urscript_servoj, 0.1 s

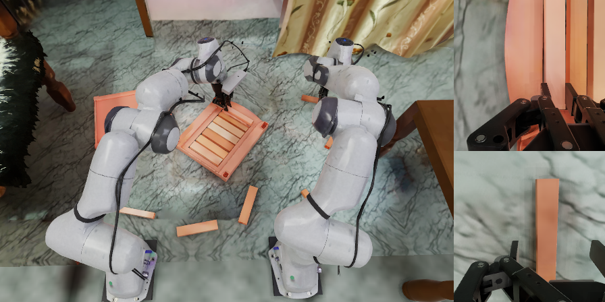R joints -20 53 5 -76 -8 126 -87, 697 -524 28, -4 -3 -100, -96 29 3, 80. L joints -19 60 -9 -61 -12 114 -72, 649 -73 47, -22 -26 -94, -80 60 2, 22. Camera -129 -30 1114, 46 -3 -89, -3 -100 2
servoj([-0.3570, 0.9163, 0.0799, -1.3181, -0.1310, 2.1991, -1.5192]) # right
rq_move(24) # right
servoj([-0.3364, 1.0397, -0.1508, -1.0683, -0.2137, 1.9896, -1.2628]) # left
rq_move(191) # left

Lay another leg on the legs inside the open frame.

servoj([-0.3845, 0.9327, 0.1072, -1.3106, -0.1060, 2.2293, -1.5632]) # right
rq_move(25) # right
servoj([-0.3411, 1.0623, -0.1589, -1.0255, -0.2199, 1.9821, -1.2621]) # left
rq_move(254) # left
